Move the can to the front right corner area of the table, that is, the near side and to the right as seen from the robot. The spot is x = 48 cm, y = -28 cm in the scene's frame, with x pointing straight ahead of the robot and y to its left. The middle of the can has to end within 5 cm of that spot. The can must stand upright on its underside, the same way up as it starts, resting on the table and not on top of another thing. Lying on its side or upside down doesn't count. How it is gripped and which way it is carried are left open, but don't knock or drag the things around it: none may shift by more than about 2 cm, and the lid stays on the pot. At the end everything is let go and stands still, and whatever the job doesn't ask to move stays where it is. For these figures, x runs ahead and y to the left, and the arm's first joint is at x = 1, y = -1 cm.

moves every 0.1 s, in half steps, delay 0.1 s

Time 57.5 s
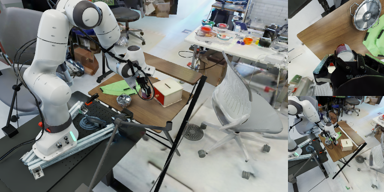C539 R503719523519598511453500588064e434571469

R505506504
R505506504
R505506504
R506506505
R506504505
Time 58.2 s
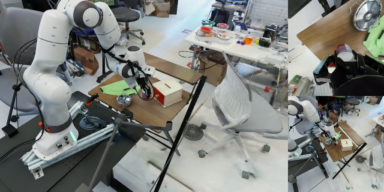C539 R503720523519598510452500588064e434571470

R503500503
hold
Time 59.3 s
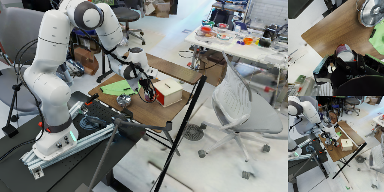C539 R509720516521597508459501591065e436572469

R561508374503542499490
R561508374504544500490
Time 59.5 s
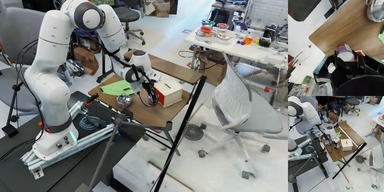C539 R514721507523597506468502595065e438572467

R554520386504536502490
R548534399504528502490
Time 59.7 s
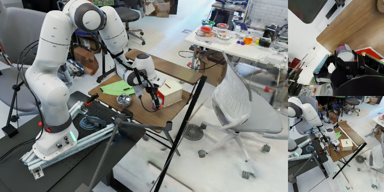C539 R520721497523597504478502597065e440572465

R532556433504518502490
R520574465504510500490
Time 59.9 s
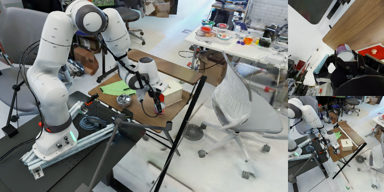C539 R523723489523597502485502599065e443573463

R510576493
R504574506
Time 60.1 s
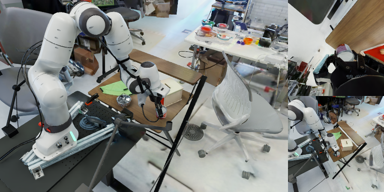C539 R525728485524597501488502599064e446576463

R502556510
R506540507
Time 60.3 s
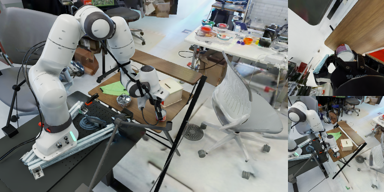C539 R524733486524597501488501599064e449580465

R506522505
R507508503
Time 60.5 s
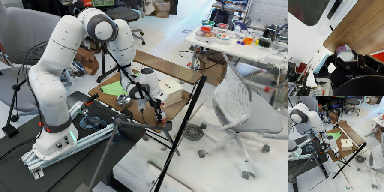C539 R524737486524597501488501599064e451582466

R505502502
hold
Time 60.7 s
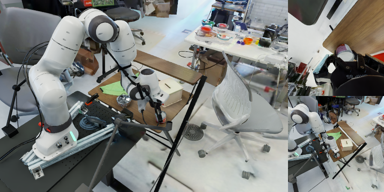C539 R525737486524597501488502599064e452583466

hold
hold
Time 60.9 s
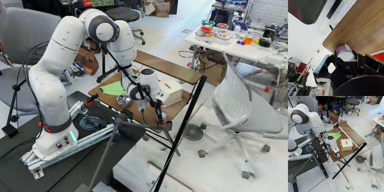C539 R525737486524597502488501599064e452583466

hold
hold
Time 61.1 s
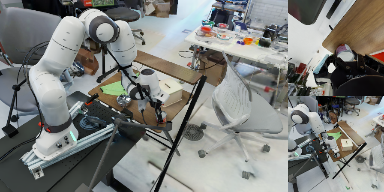C539 R525737487524597502489500599064e452583466

hold
hold
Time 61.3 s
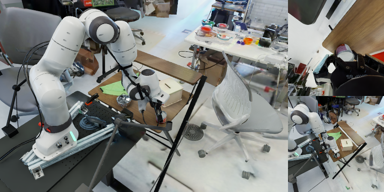C539 R525738486524597503488500599064e453583465

hold
hold
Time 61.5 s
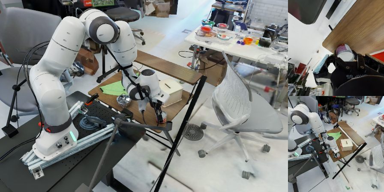C539 R525738486524597503488500599064e453583465

hold
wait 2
R498498499498500499526
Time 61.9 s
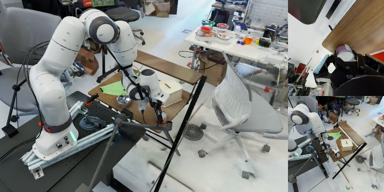C539 R525738487524597503488500599064e453583465

R498498499498500499526
R498498499498500499526
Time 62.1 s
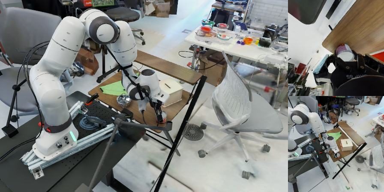C539 R525738487524597503488500599068e453583465

R498498499498500499520
R497494497500500500510
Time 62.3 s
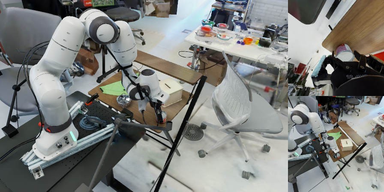C539 R525737487524597503488500599084e453583465

R495488496
R494470495
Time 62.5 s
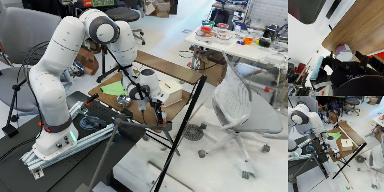C539 R525737487524597503488500599090e452583465

R494452495
R490420493
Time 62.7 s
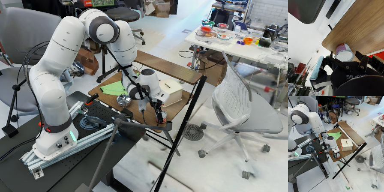C539 R526737487524597503488500599090e452583465

R484394491
R476382489
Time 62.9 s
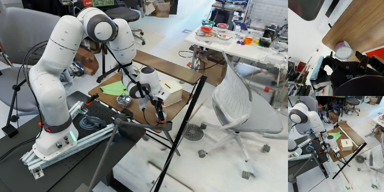C539 R527732487526596504488499599090e450580464

R471378491497500507500
R469400490497500507500
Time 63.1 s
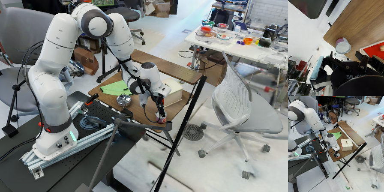C539 R528724487527596504488499599090e445575463

R467422490497498507500
R468454488497498507500
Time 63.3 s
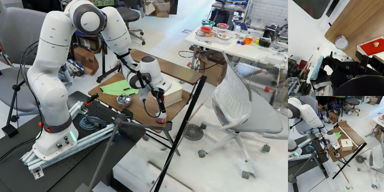C539 R528717488526596504488499599090e441571461

R472478485497500507500
R476492485497500507500
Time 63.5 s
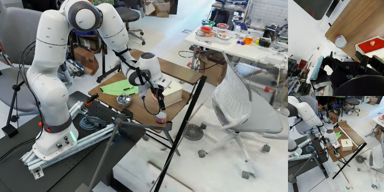C539 R527713488526596504488499599090e438568459

R478498486496500505500
R482498487496500505500
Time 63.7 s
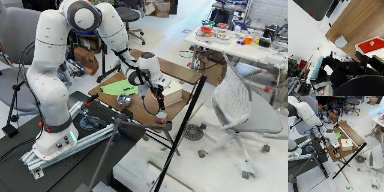C539 R526713488526597504488499599090e437568459

R483496488496500505500
R484494491
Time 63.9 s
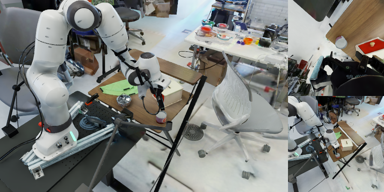C539 R526713487525597503487500599090e437568459

R489494495
R495494498
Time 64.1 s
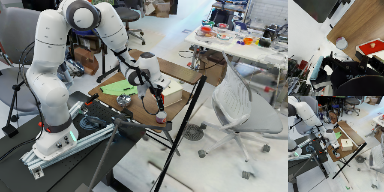C539 R525713486524597502488501599090e437567459

R497496501
R500500500
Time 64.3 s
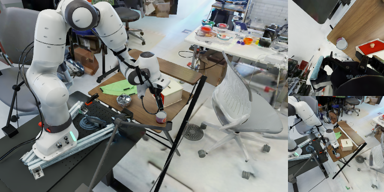C539 R524712486524597502488501599090e436567458

hold
hold
